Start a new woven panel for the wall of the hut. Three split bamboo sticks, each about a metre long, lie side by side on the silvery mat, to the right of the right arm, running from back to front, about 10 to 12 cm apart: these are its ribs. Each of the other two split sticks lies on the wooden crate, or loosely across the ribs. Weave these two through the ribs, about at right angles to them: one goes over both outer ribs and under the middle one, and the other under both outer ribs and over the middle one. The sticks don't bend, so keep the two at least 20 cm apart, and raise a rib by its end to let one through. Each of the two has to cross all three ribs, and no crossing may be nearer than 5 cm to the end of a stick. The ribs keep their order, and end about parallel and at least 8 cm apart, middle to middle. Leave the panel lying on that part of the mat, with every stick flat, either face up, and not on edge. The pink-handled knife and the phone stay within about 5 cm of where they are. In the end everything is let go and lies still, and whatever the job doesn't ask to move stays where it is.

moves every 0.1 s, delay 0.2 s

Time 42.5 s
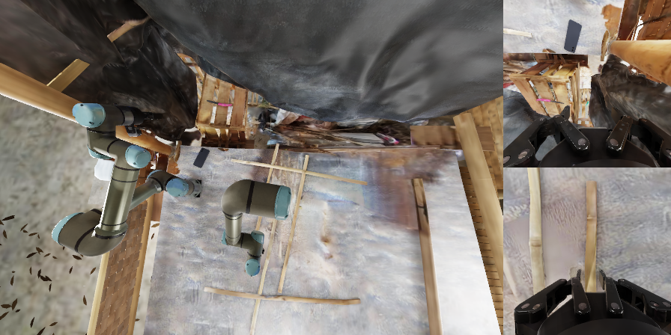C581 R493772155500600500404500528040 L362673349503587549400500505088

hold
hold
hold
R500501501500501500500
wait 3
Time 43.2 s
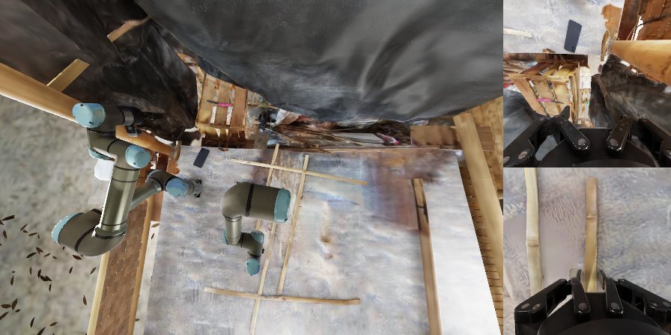C581 R493774155500600500404500529040 L362673349503587549400500505088

R500501500
hold
hold
R500501500
hold
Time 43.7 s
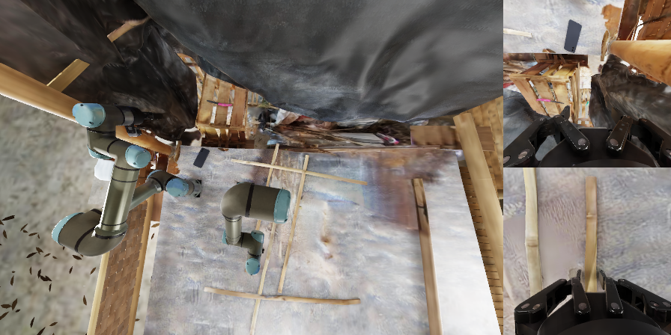C581 R493774155500600500404500529040 L362673349503587549400500505088

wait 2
R500501500
hold
R500501500
hold
R500501500
hold
R500501500
R500501500
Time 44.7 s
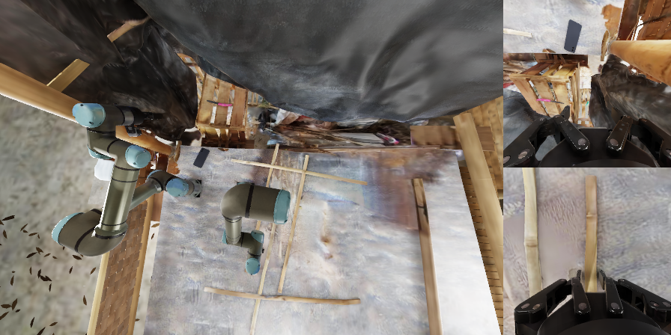C581 R493774155500600500404500529040 L362673349503587549400500505088

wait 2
R500500500
hold
R500499500
R500498500
R500497500
R500497499
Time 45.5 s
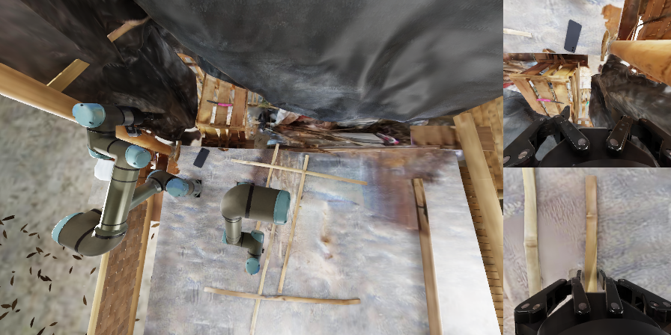C581 R493775155500600500404500529040 L362673349503587549400500505088

R499498498
R499499498
R499499498
hold
